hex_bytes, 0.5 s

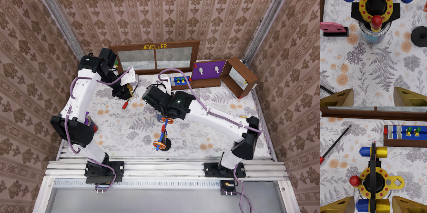R -14 658 435, -11 66 74, 99 1 14, 33. L -164 669 471, 52 85 5, 15 -3 -99, 35. Camera 947, -3 86 50, 100 4 0

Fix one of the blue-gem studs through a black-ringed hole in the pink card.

80780B8087F180180EA38A2A8617537A1A588D6A29
